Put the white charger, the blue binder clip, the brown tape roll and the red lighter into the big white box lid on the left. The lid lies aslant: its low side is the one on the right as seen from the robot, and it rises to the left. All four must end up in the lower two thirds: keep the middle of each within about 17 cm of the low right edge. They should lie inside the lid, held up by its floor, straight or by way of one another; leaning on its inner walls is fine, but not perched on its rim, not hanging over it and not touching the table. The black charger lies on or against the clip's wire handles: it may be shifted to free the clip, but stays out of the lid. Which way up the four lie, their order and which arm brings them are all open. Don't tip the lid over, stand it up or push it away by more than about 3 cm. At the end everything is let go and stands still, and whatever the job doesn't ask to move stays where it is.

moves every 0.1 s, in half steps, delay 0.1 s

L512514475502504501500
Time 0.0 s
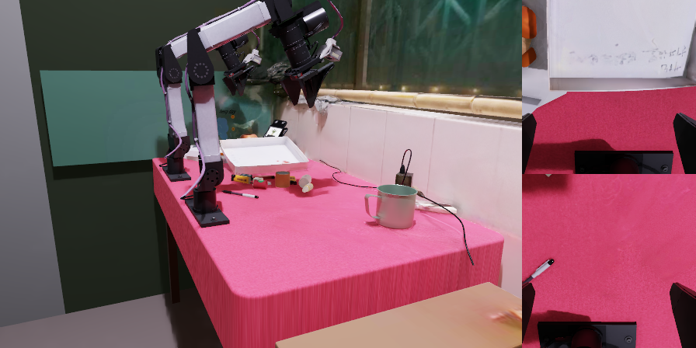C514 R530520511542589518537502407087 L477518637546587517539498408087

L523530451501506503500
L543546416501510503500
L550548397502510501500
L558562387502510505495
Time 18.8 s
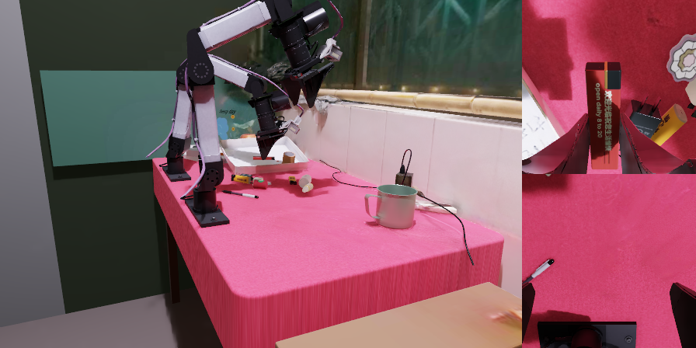C514 R530520511542589518537502407087 L503574585526597499498500400018

L499510508
L500510506
L500510506
L499510508
L499510508
L500510506
L499510508
L499510508
L499510508
L509500531504518506490
L518492554506534507490
L526486577508554507490
L535480588509566505490
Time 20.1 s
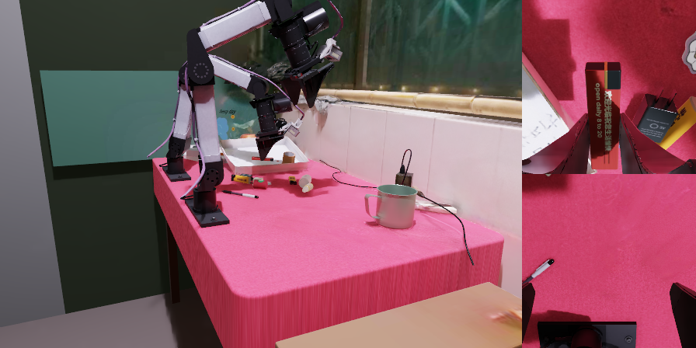C514 R530520511542589518537502407087 L503574591520598498487501401018

L533482592510576506490
L531486591512582507490
L530486595514584508490
L532486600517584506490
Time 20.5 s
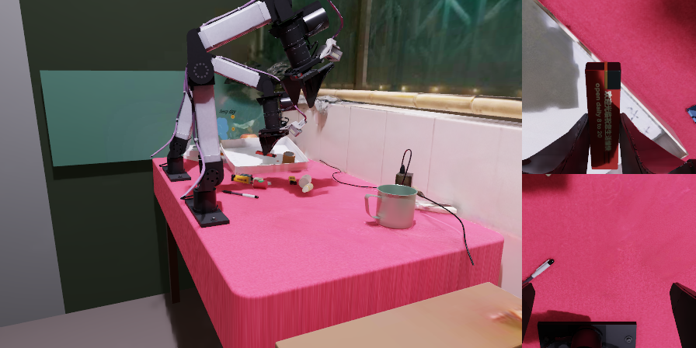C514 R530520511542589518537502407087 L506573605512599497454503411018

L531492598517584506490
L528496594516584508490
L520522581514570509490
L514546570512558509490
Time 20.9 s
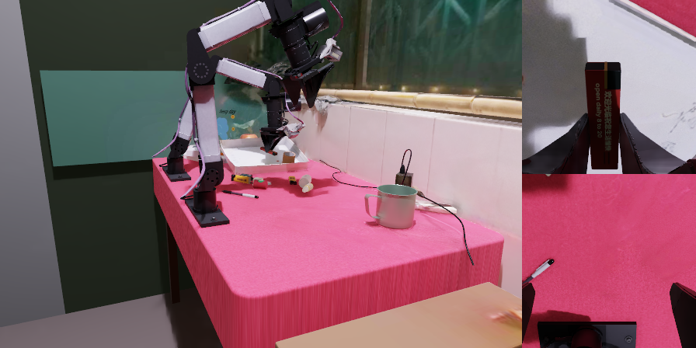C514 R530520511542589518537502407087 L508574617506600499425504434018

L507560550508538507490
L500570534506524507490
L496558522504512506490
L494544517502506505490
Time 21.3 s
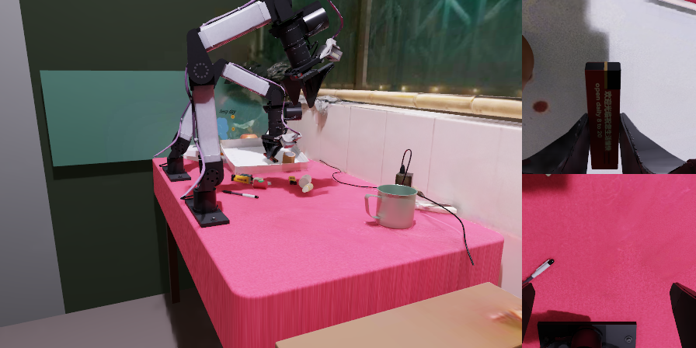C514 R530520511542589518537502407087 L509584622504600501416504446018

L495530518
L498526516
L496524516
L496522516
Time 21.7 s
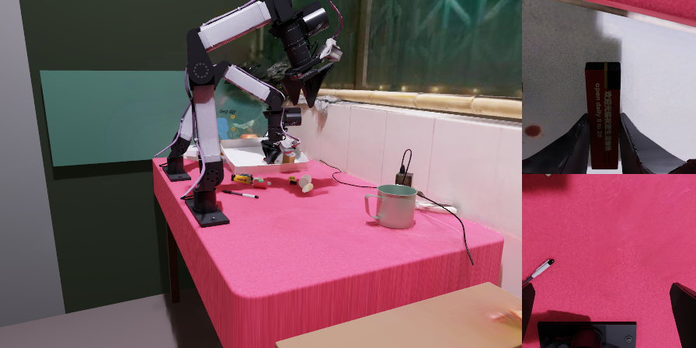C514 R530520511542589518537502407087 L509587622504600501415504447018

L496516516503502503518
L496516516503502503518
L496516516503502503515
L500514517
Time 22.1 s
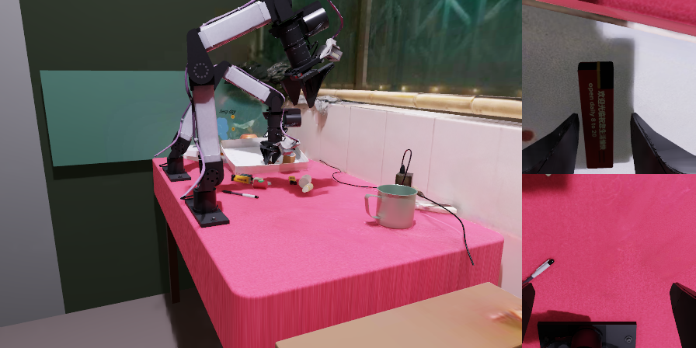C514 R530520511542589518537502407087 L508587621503600501415503447033

L500516517
L500516517
L503510508502502501500
L506504500501504498500
L508504501
L507504505
L506504507
L506504507
L506504507
L506504507
L506504507
L506504507
L506504507
L506504507
L506504507
L506504507
L506504507
L510462502501502496500
L512422496502500494500
L515380482501500492500
L519354467502500488500
L502384422493504484506
